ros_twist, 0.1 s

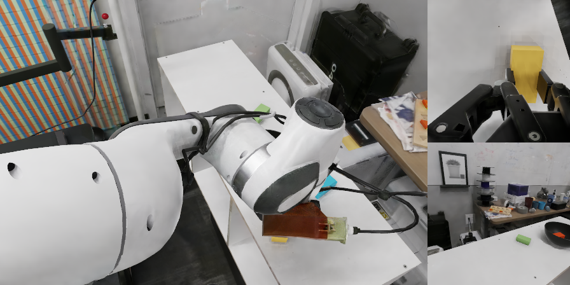R 572 -196 326, 0 0 -100, -92 39 0, 31. Camera 339 -445 974, 20 61 -77, 95 -31 0

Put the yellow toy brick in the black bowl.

twist: {linear: {x: 0.002, y: 0.002, z: 0.037}, angular: {x: 0.00, y: 0.00, z: 0.00}}
gripper: {position: 0.000}
